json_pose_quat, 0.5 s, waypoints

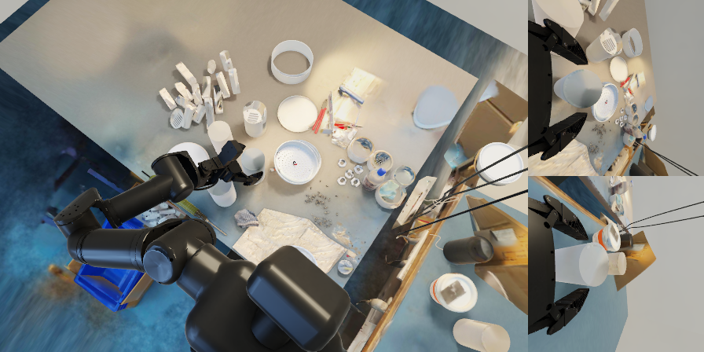R 215 -601 124, 94 1 -35, 0 -100 -1, 105. L 360 326 164, 72 -26 -64, -34 -94 0, 105. Camera 60 57 1280, 23 18 -96, 60 -80 0
{"right": {"position": [0.215, -0.601, 0.124], "rotation": [0.004, -0.820, 0.001, -0.572], "gripper": 0.105}, "left": {"position": [0.360, 0.326, 0.164], "rotation": [0.074, 0.893, -0.155, 0.417], "gripper": 0.105}}

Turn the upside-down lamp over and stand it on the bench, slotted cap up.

{"right": {"position": [0.200, -0.602, 0.166], "rotation": [0.003, -0.819, -0.001, -0.574]}, "left": {"position": [0.367, 0.323, 0.138], "rotation": [0.071, 0.892, -0.157, 0.418], "gripper": 0.065}}
